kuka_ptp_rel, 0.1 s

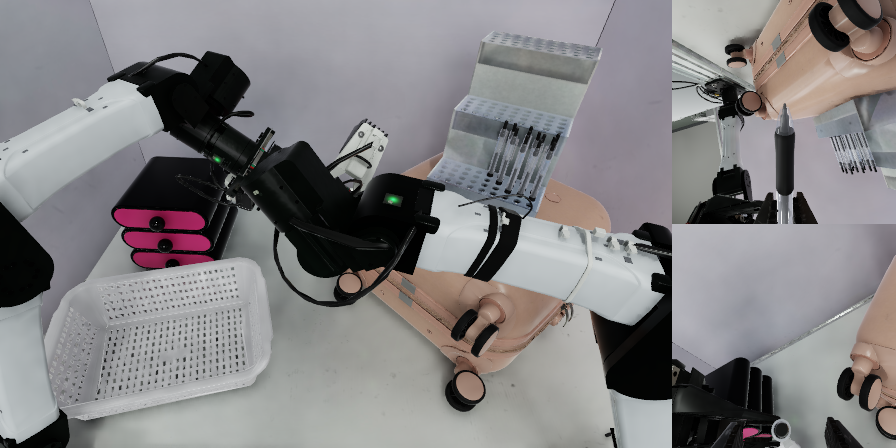R joints 75 118 121 -42 66 70, 279 35 364, 96 8 -26, -9 -83 -56, 45. L joints -31 110 116 -67 49 -112, 308 74 328, -10 -82 -56, 94 -27 22, 8. Camera -176 8 685, 76 1 -65, 3 -100 2

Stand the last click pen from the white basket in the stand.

R: PTP_REL {A1 0.02, A2 0.08, A3 0.23, A4 -0.12, A5 0.02, A6 0.03}
R: GRIP(46.0)
L: GRIP(0.0)
